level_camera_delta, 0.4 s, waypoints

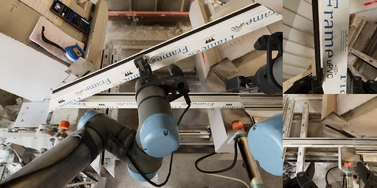R 305 458 368, -3 88 47, 100 1 3, 87. L 24 455 455, -4 31 95, 43 86 -27, 48. Camera 975, 1 80 60, 100 -2 0

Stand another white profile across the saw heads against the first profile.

L441617456516509538461
